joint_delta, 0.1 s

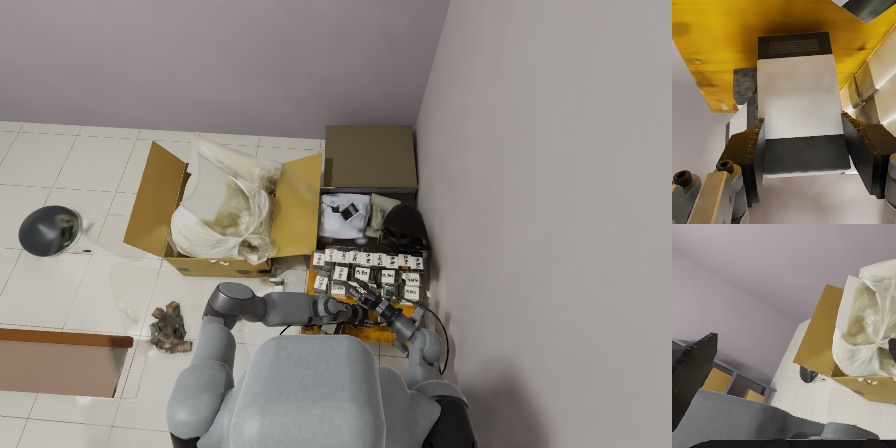R joints -91 88 41 107 41 -37 -51, 366 -55 390, 64 76 -2, 39 -35 -85, 100. L joints 16 -79 86 -62 132 3 -6, 312 -188 72, 5 -76 -65, 100 6 0, 43. Camera 47 -34 1469, 43 2 -90, 1 -100 -1

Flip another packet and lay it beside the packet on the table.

L465537495412494463518486
